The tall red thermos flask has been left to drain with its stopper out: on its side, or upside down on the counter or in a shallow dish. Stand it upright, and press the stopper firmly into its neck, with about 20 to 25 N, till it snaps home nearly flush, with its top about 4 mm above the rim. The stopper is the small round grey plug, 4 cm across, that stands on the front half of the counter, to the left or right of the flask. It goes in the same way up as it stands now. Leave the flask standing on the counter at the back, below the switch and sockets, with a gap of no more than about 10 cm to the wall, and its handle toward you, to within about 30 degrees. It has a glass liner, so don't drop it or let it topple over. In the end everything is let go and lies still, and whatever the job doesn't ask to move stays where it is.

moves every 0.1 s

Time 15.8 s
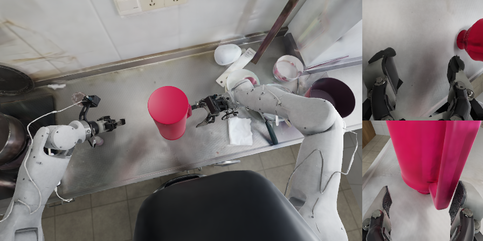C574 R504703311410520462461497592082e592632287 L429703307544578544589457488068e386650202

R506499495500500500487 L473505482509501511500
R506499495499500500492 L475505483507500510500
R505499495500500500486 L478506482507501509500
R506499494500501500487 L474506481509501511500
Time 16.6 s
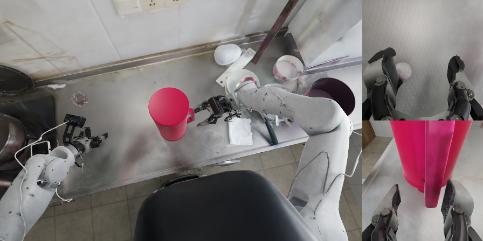C574 R506701310409519463462498593060e594629286 L409707294523575562597488479068e381635182

R499495506 L489507488503501505500
R500493504500500503500 L490506490502500504500
R501491504499500504500 L489504492503500505500
R501493504499500503500 L488506490503500505500
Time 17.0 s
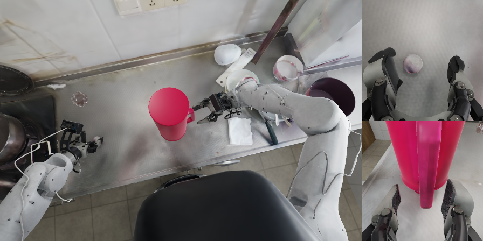C574 R506699312408516463462498593060e593630287 L404708291518573566597496478068e381630179

R501494504499499502500 L491505492502500503500
R500494503499499502500 L492504493501500503500
R500495502 L494503495502500503500
R500496501499500502500 L495503495
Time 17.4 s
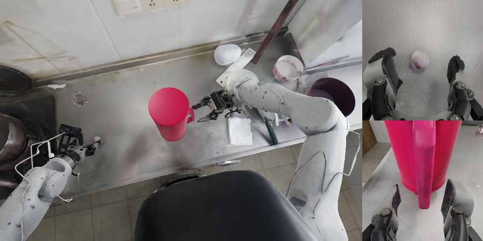C574 R507697313408513462462498592060e593630287 L401710289515572568598500478068e381627177

R500496502 L495503495501500502500
R501496502 L494502496501501502500
R500496501500500502500 L495502496501500502500
R500496501 L496502497
